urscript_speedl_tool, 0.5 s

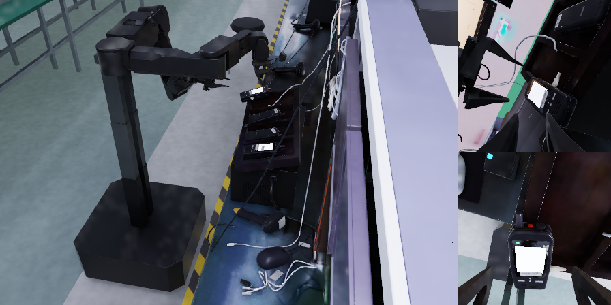R 139 824 1584, 9 100 -2, 10 -3 -99, 75. L -8 838 1579, 96 10 -28, -22 88 -42, 26. Base. Camera 1143, 0 61 79, 100 0 0

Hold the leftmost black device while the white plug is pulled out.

speedl(in_tool([0.003, -0.007, 0.072, -0.03, 0.00, 0.04]), a=5) # right
rq_move(66) # right
speedl(in_tool([0.000, 0.000, 0.000, 0.00, 0.00, 0.00]), a=5) # left
rq_move(190) # left
set_base([0.000, 0.000, 0.000])
